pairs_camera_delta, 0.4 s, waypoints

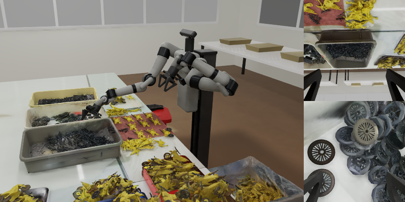R -433 146 1917, -47 87 -15, -88 -43 22, 89. L 63 -78 1639, -52 85 10, 33 31 -89, 89. Camera 825, 0 -94 -34

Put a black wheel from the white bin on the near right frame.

R: position x=-7 y=+1 z=+20 rotation rx=-2.1 ry=+4.2 rz=+3.7 grip=+1
